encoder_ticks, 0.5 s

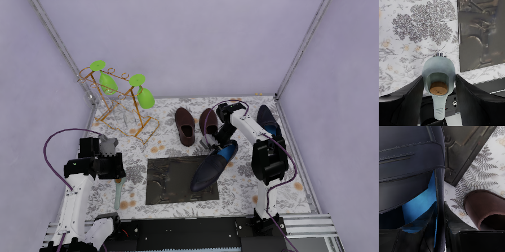R joints 18 116 97 -82 -29 -109, 321 -146 114, -29 41 -86, 82 57 -1, 8. L joints 7 59 54 -62 17 5, 199 285 157, 42 -22 -88, -7 -98 21, 43. Camera -123 -7 973, 56 -1 -83, -2 -100 0
2248,3365,3153,1119,1713,804,8,2128,2721,2668,1345,2237,2110,43

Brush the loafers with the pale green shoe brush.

2248,3373,3152,1125,1709,808,0,2128,2721,2668,1345,2237,2110,0
